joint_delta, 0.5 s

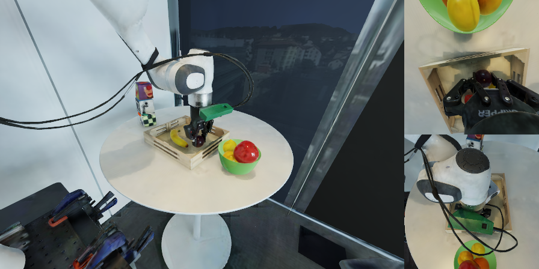R joints -10 28 1 -113 -1 140 -83, 609 -94 47, -1 -1 -100, -97 26 0, 47. Camera 155 -410 397, 72 48 -49, 57 -82 3

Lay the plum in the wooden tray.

R499512500495499517499521
